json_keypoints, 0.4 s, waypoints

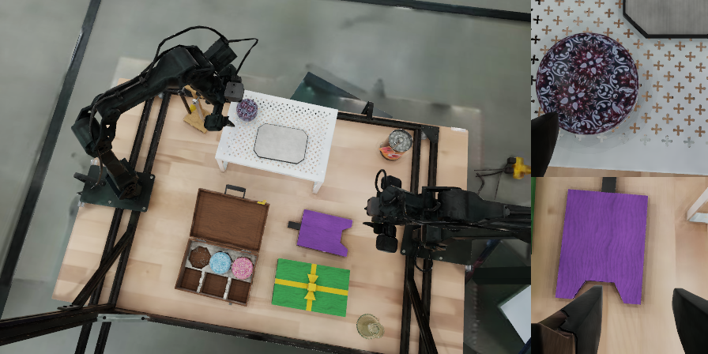R -1 -244 218, 0 46 -89, 100 0 0, 34. L 232 155 226, -2 -45 -89, -100 3 0, 79. Camera -198 -5 1147, 27 4 -96, 16 -99 0
{"right": {"points": [-1.1, -299.6, 324.0, -27.8, -243.7, 217.7, 25.9, -244.0, 217.7]}, "left": {"points": [234.3, 208.9, 332.9, 182.8, 156.5, 225.9, 282.1, 153.3, 225.7]}}

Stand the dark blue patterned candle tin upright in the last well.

{"right": {"points": [-1.1, -299.6, 323.9, -27.8, -243.8, 217.6, 25.9, -244.0, 217.5]}, "left": {"points": [266.4, 208.1, 331.1, 215.7, 156.2, 223.4, 315.0, 153.1, 224.0]}}
